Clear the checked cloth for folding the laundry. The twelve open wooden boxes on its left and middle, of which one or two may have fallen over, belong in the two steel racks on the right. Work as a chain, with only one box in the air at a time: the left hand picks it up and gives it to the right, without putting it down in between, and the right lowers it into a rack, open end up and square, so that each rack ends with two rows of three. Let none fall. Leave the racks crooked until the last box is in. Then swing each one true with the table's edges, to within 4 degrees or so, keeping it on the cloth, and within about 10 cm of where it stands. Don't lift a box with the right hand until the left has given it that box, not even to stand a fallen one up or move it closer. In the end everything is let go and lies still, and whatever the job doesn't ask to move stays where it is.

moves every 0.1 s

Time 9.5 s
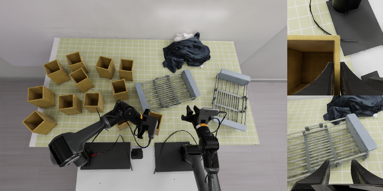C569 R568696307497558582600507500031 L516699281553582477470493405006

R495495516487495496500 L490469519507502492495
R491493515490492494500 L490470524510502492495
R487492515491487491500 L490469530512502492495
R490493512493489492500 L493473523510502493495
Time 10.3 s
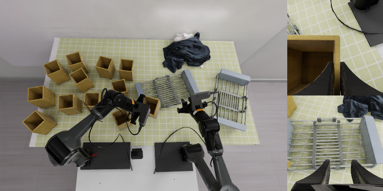C569 R561692315489570571597492522031 L511689298560579490466514407006

R486492507502485488500 L500490537514505496495
R483491507504482486500 L503492542517506497495
R481490508506481485500 L505493545518506497495
R481490508507481485500 L509496542518507498495
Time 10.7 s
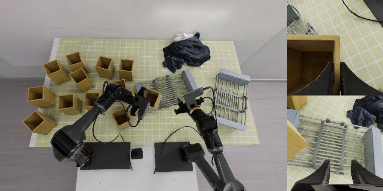C569 R555690316485569571589479540031 L512691310560580496460526412006

R480488509508481485500 L511498540519507498495
R480488509509481486500 L514502535519508499495
R479489509509481486500 L517505532519508499495
R481490509509483487500 L520507523517508500495
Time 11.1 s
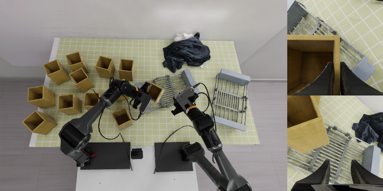C569 R549688317479566572575463555031 L516697320559581503451538421006

R483491508508486489500 L520506516514507500495
R487492507507489491500 L519503509512506500495
R490493507506491493500 L516498507510504499495
R491495509505494495500 L513495506510503498495
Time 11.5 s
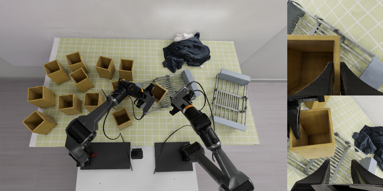C569 R546687319476564573564453561031 L521703321557582505445542428006

R492498510504495496500 L512493506509503498495
R493499510503496498500 L510492506508502498495
R494499509503497498500 L509493505507502498495
R493500508503497498500 L509492505507502498495
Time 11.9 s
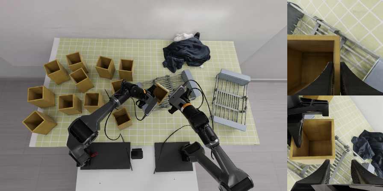C569 R544688321475562574559449563031 L524705321556583506443544431006

R494501508502498499500 L509492504507502498495
R495502508 L508491504507501498495
R496502506 L506489505506501497495
R498501504 L505488506505500497495
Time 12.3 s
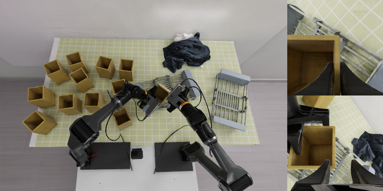C569 R542689323475562574558449563031 L525706321556583507441546433006

R499501502 L503488505504500497495
L503488505504500497495
L503487505504500497495
L503487505504500497495
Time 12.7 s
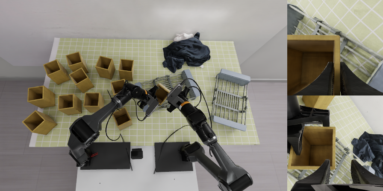C569 R542689324475562574558449563031 L525706321556582508441546434006

L502488504503500498495
L502489503503500498495
L501492502
L500495501
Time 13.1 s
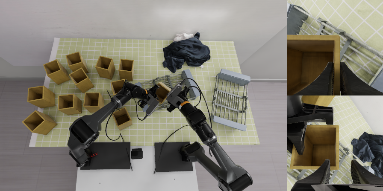C569 R542689324475562574558448563031 L526704322557581509442549435006

L500497501
L500498501
hold
hold
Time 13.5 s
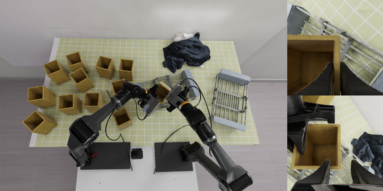C569 R542689324475562574558448563031 L526703322558581510442549435006

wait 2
R494504508
R488509516
R489507514
R491507515
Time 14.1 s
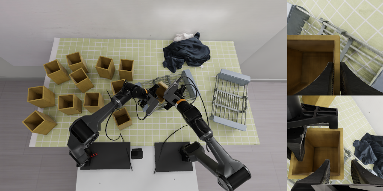C569 R539692328475563574557448564031 L526703322558581510442549435006

R493506515
R493506515
R494505513
R495503511
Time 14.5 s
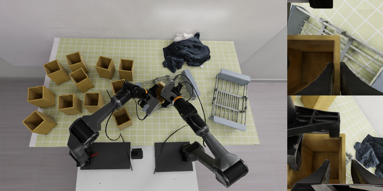C569 R537695332475563573557448564031 L526703322558581510442549435006

R496501510
R497500509
R497499509
R497498507
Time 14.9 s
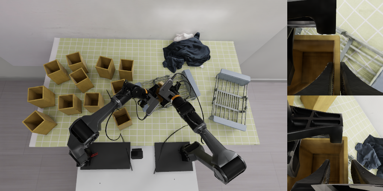C569 R535698334475564573557449564031 L526703322558581510442549435006

R497497507
R498497508
R499496506
R499495504
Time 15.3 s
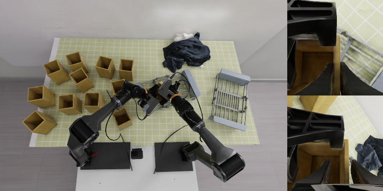C569 R535699335475564573557449564031 L526703322558581510442549435006

R500494503
R500494503
R500494503
R500494503
R500495502
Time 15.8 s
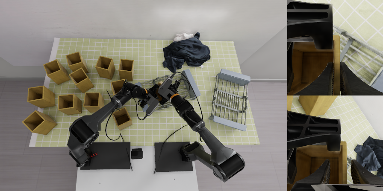C569 R534698336475563574557448564031 L526703322558581510442549435006

R501497501
hold
hold
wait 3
R500500500500500500469
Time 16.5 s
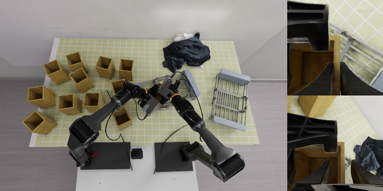C569 R535697336475562574558448563024 L526703322558581510442549435006

R500500500500500500469
R500500500500500500485
R499500499500500499495
R499500499500500499495
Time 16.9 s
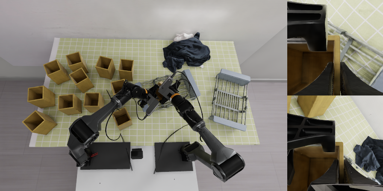C569 R535697336475562574558449563006 L526703322558581510442549436006

R500500499500500499495
L500500499500500500525
L500500499500499500525
L500501499499499500517
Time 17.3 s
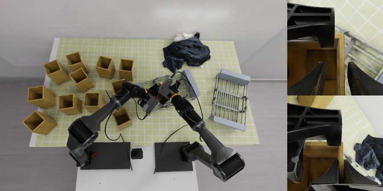C569 R535698336476563574558448563006 L526701323559580512442552437029

R498498501 L500507499
R498497501 L499508498
R498497501 L499508499
R498498501 L500508499
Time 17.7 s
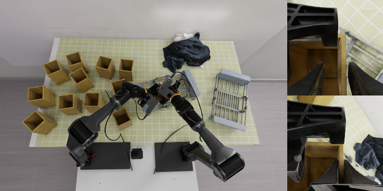C569 R535698336477564573557448563006 L526701323559580512443552436029

R504504502 L495501498
R511511504 L490493497
R523506508499505502495 L481484494
R534497511498510503495 L475477491498498501500
